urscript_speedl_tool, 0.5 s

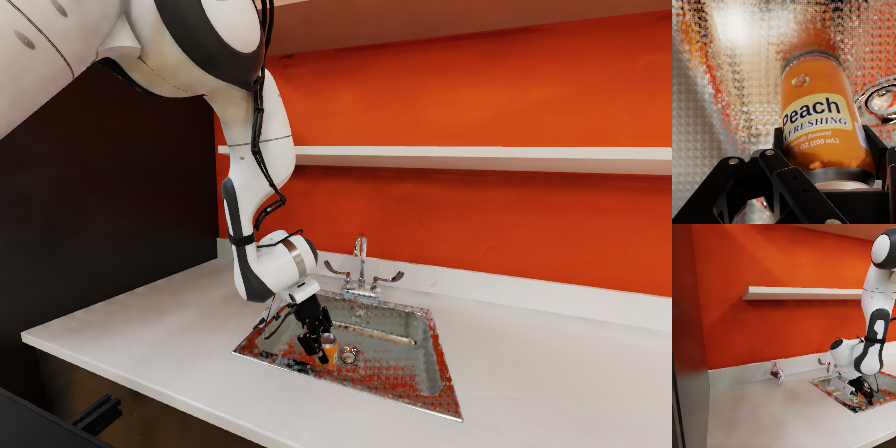R 0 432 501, 47 87 -15, 30 0 95, 57. Camera 498, 1 17 99, 100 -5 0

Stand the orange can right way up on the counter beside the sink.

speedl(in_tool([-0.048, -0.002, -0.169, 0.00, 0.29, 0.00]), a=5)
rq_move(206)
